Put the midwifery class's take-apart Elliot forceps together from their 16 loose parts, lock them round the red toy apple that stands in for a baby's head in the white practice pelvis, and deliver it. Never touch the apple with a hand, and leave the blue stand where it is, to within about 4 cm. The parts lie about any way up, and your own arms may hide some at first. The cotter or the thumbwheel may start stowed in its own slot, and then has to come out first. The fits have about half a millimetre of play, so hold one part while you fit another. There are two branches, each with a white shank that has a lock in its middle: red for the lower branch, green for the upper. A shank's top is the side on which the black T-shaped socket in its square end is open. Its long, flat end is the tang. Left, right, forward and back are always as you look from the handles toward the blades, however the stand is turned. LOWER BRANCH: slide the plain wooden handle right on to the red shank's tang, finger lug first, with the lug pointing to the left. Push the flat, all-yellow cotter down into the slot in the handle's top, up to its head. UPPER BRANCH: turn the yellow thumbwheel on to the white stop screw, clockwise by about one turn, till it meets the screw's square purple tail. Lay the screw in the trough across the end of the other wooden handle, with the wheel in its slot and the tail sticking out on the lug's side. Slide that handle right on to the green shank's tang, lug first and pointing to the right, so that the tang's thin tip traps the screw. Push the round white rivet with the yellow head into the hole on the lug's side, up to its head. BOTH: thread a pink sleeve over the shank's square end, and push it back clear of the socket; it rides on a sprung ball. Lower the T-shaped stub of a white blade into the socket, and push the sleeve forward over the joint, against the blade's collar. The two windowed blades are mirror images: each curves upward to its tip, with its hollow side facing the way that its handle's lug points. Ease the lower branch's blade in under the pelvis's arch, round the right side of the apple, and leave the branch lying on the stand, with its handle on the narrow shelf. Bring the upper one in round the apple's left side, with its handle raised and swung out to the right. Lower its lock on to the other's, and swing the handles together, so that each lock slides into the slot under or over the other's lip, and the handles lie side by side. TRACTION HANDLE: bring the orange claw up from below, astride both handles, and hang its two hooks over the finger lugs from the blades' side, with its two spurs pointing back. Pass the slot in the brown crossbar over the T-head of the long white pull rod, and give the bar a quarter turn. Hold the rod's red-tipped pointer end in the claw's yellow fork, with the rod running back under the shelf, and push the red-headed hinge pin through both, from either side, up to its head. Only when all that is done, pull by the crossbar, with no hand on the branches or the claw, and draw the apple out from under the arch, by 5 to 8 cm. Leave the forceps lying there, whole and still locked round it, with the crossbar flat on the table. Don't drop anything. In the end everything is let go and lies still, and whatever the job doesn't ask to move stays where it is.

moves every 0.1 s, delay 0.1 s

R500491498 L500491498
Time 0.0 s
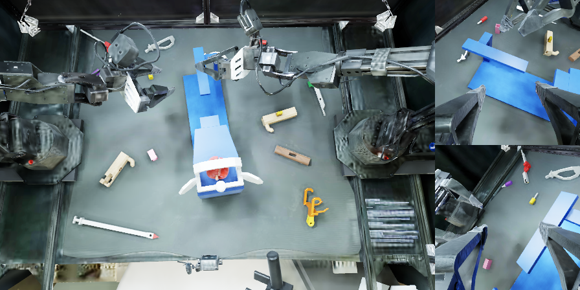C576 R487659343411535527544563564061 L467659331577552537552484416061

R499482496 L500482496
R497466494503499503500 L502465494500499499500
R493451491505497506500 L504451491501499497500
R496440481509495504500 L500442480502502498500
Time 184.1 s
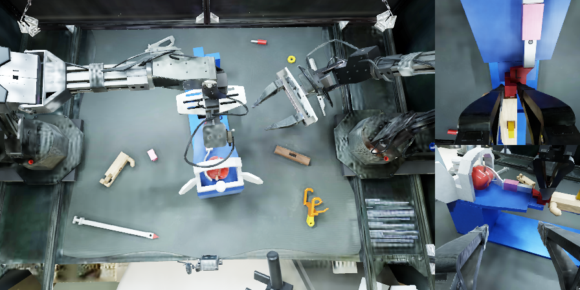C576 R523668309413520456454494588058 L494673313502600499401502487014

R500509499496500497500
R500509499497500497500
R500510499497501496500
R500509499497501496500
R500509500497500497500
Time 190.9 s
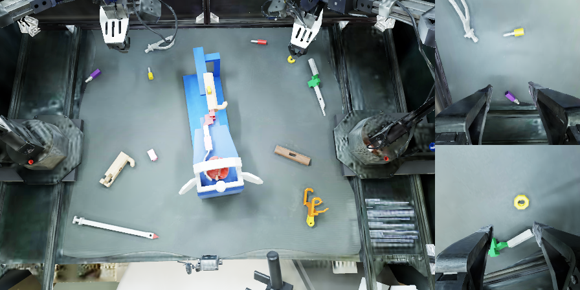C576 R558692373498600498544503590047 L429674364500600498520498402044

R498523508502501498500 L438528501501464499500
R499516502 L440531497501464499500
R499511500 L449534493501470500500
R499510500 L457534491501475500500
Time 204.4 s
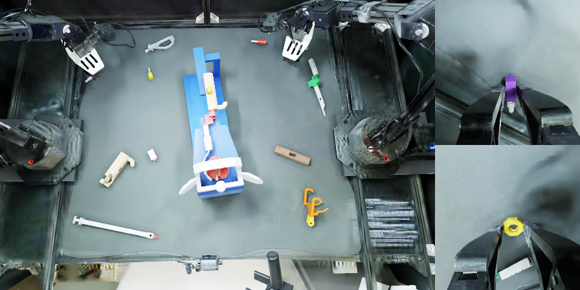C576 R558705373503600499546500589023 L401704359500600500568500426011

R492458503502494503490 L508461505502507500490
R480450500503483507490 L520460505504518500490
R470445496503473511490 L530462504505528501490
R462444491504466513490 L537465502506535502490
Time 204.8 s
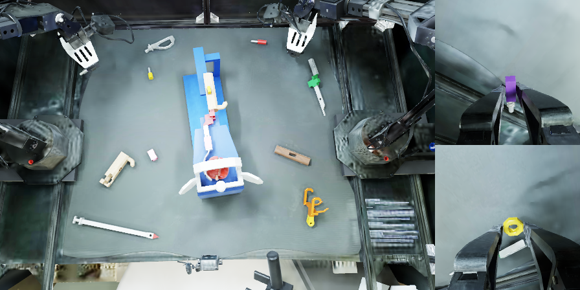C576 R553691373497600500528501596023 L405692359499600502552502415012

R461445488505465514490 L538467501507537503490
R461447485507464514490 L539469500508537503490
R463448483507465514490 L540469498508537502490
R464450481508465514490 L542470496509537502490
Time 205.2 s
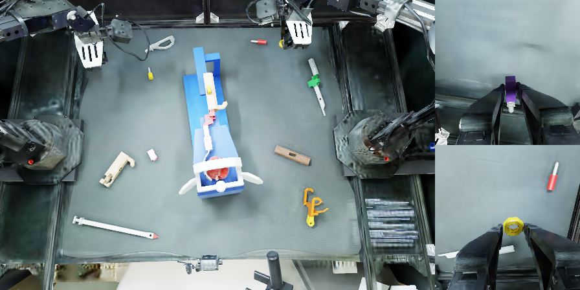C576 R541674367481598501482496598023 L417683359498599510508510401012

R465451478509464514490 L542470495509538502490
R467451476510464514490 L543470492509538503490
R469452474510465514490 L543470490509537503490
R471452472511465514490 L544469487509537502490
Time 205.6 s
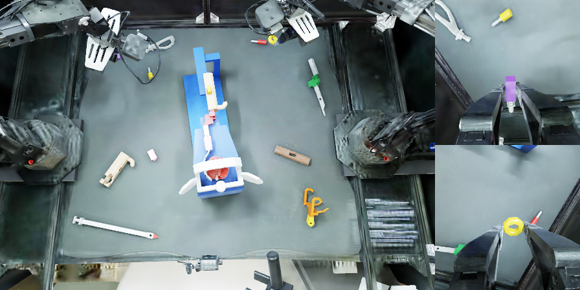C576 R532660360468595500447482583023 L429676357500598518466517408012

R472452470511465515490 L543470485509537502490
R474452468512466515490 L544469483510537502490
R475453467512466515490 L543468481511536503490
R478455464513466515490 L543467479511536502490
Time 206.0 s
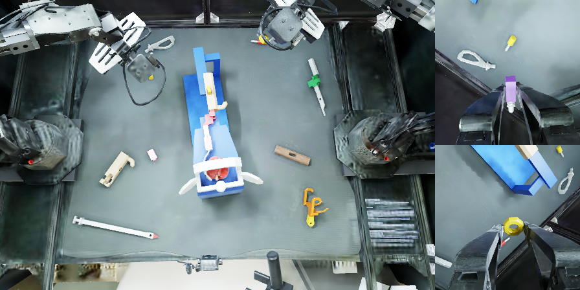C576 R523645350454589495421462548023 L443667352506596527427523436012

R479455463514467516490 L543468476511536503490
R481456462515468516490 L542469474511536503490
R483456461515468516490 L542469472512536503490
R485457458515468516490 L541471469512536503490
